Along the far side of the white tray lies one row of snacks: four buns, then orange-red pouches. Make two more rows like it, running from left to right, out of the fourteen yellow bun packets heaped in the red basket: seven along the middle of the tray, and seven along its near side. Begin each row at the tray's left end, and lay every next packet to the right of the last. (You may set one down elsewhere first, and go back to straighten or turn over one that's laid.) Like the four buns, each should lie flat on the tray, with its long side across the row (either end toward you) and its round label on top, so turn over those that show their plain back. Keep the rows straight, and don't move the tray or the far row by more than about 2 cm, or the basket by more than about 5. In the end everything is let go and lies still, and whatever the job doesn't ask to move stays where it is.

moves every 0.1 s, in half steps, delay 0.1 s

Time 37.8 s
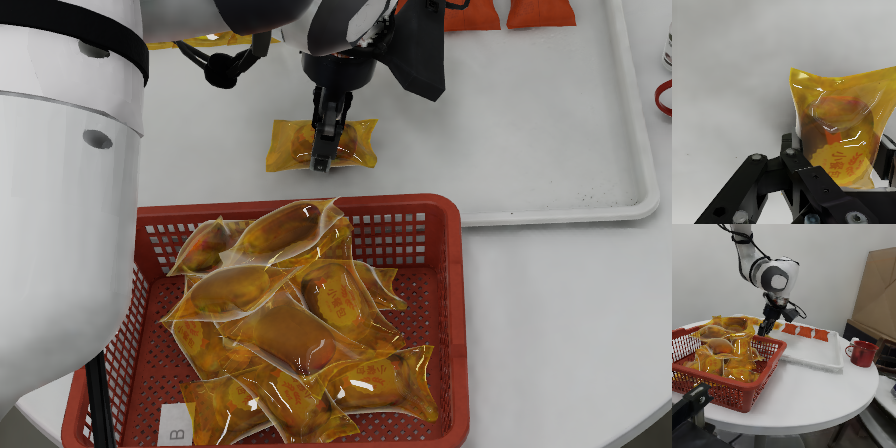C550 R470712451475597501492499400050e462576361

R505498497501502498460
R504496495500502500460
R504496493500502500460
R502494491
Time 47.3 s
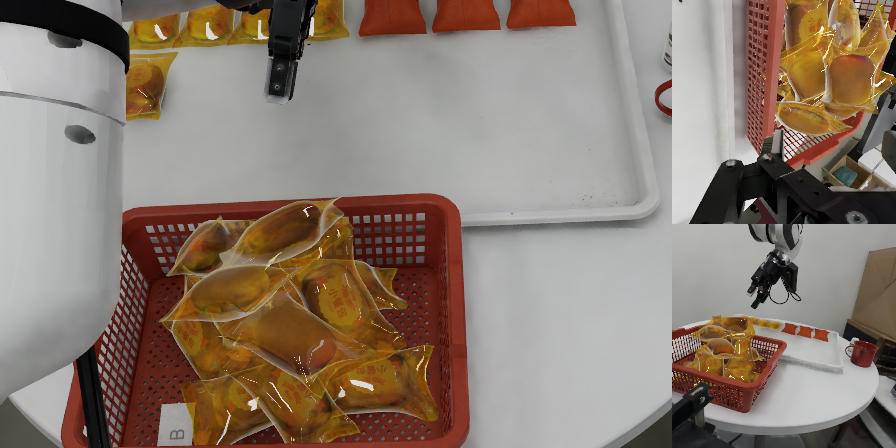C550 R468667419475570433511434426076e462571359

R519526430493474520500
R500512453495482509500
R492500475499486502500
R493494486500490497500
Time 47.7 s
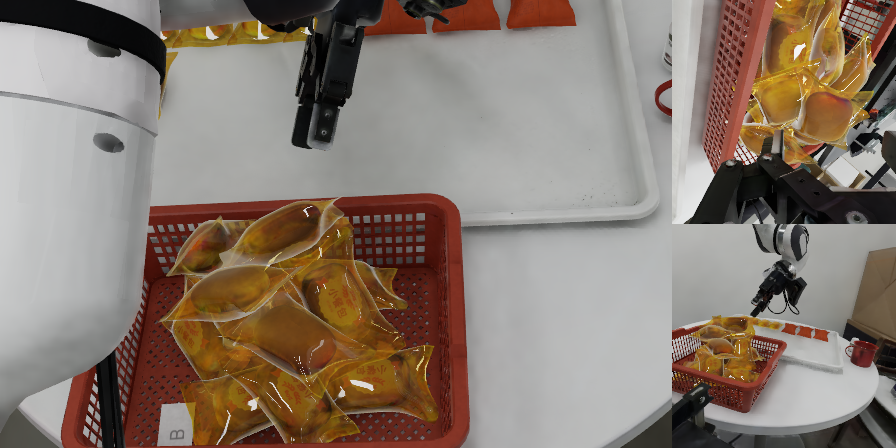C550 R472671410472563428528433431076e466573359

R497494487501492496500
R500494487501492496500
R497494487501494496500
R498496490
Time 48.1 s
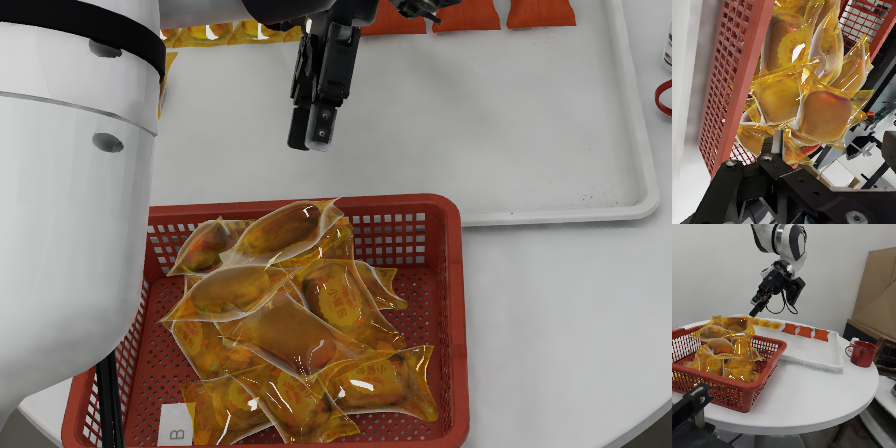C550 R472671410474563427530433432076e466572359

R496500492
R498502493
R501504496
R501504498
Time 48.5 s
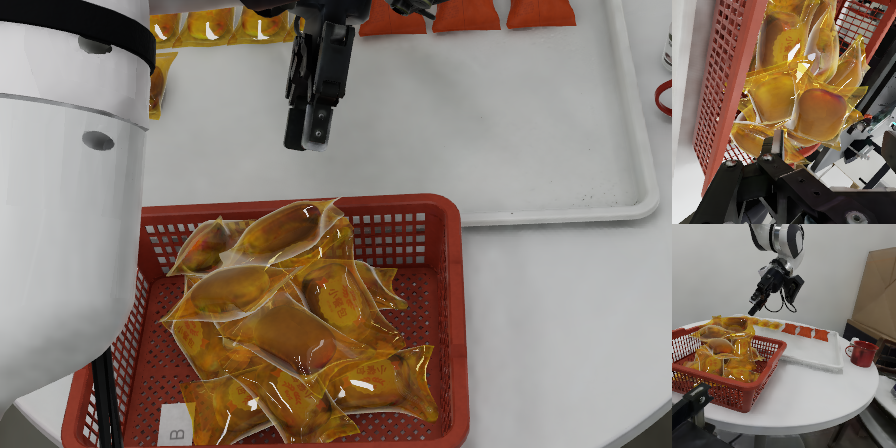C550 R471670408476564427530433432076e465570358

hold
R502502504
R502500504
R502500504
R502500504
R502500504
R502500504
R502500504
R502500504
R502500504
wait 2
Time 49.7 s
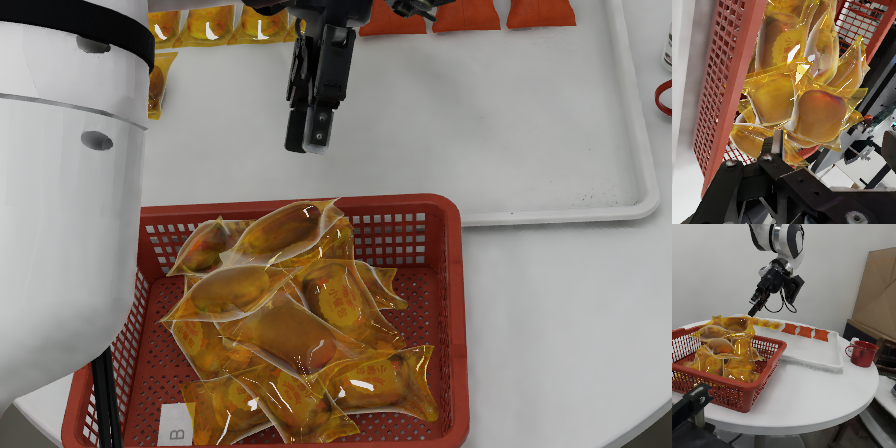C550 R472670408476564427530433432076e465569358

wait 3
R493524486499502502500
R487544471497504503500
R482558456
R476566444
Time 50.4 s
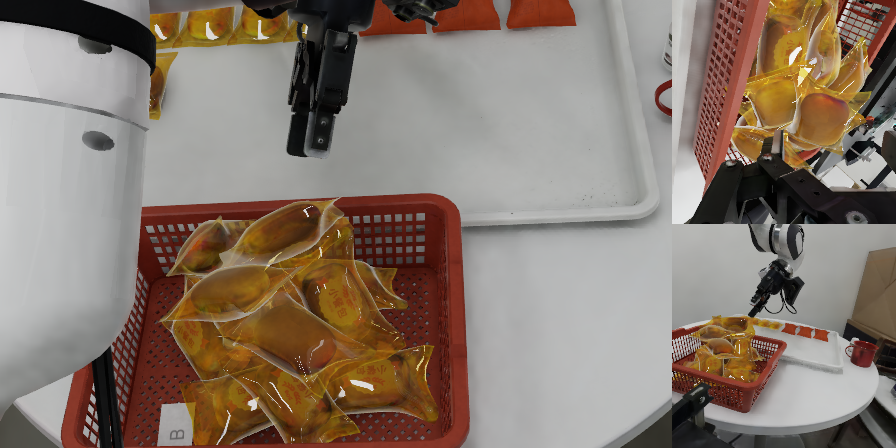C550 R472673407476564427530433432076e465569358

R472560440
R470548442
R473528451
R475514464
